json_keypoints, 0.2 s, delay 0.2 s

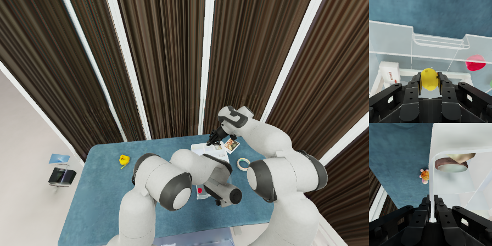R 591 -79 241, -7 62 -78, -99 -12 0, 5. L 398 -94 53, 54 18 -82, -29 96 3, 25. Camera -70 67 1103, 70 1 -71, -1 -100 -2
{"right": {"points": [599.5, -153.2, 334.8, 603.4, -77.3, 241.1, 578.5, -80.2, 241.0]}, "left": {"points": [333.1, -116.4, 151.1, 391.6, -72.6, 53.3, 404.6, -115.8, 52.1]}}

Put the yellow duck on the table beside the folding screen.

{"right": {"points": [596.1, -152.4, 327.7, 596.8, -77.7, 233.2, 576.9, -80.3, 233.2]}, "left": {"points": [328.1, -99.1, 216.6, 374.9, -64.7, 111.2, 380.5, -83.9, 109.3]}}
